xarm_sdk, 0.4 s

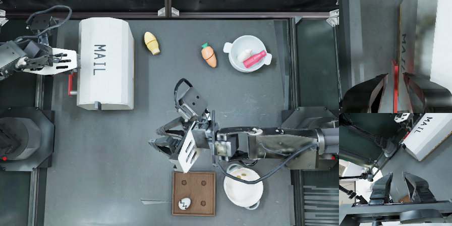R 0 26 279, 8 84 -53, 67 -44 -60, 26. L 203 290 125, 17 -14 -98, 3 -99 14, 22. Camera -8 0 851, 11 -1 -99, 0 -100 1
right.set_servo_cartesian([-0.3, 26.2, 279.0, -131.5, -37.0, 22.6])
right.set_gripper_position(362)
left.set_servo_cartesian([202.9, 290.5, 125.0, 171.6, -9.4, 2.9])
left.set_gripper_position(309)

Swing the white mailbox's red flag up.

right.set_servo_cartesian([-0.2, 26.1, 278.8, -131.5, -37.0, 22.7])
right.set_gripper_position(366)
left.set_servo_cartesian([202.5, 291.7, 116.5, 171.7, -9.3, 2.9])
left.set_gripper_position(301)
